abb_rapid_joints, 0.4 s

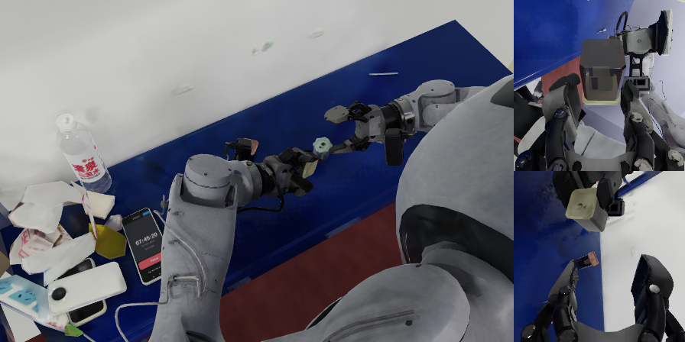R joints -96 -44 73 -100 -124 -6 -44, 354 -128 151, 44 89 -6, 47 -17 87, 69. L joints 48 -58 -32 -88 -33 18 -55, 329 -34 147, -17 -89 -43, 17 -46 87, 45. Camera 39 379 868, 41 -38 -83, -68 -73 0
T_ROB_R: MoveAbsJ [-95.7,-44.4,73.3,-99.9,-123.9,-5.9,-43.6], vmax, fine, tool0;
T_ROB_R: g_MoveTo 69.2;
T_ROB_L: MoveAbsJ [47.9,-57.8,-31.9,-88.2,-33.5,17.5,-55.1], vmax, fine, tool0;
T_ROB_L: g_MoveTo 45.2;

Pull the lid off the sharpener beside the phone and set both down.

T_ROB_R: MoveAbsJ [-90.3,-45.6,69.7,-94.1,-133.9,6.2,-52.0], vmax, fine, tool0;
T_ROB_R: g_MoveTo 68.2;
T_ROB_L: MoveAbsJ [51.6,-61.8,-33.2,-79.1,-34.9,-2.2,-60.5], vmax, fine, tool0;
T_ROB_L: g_MoveTo 0.0;
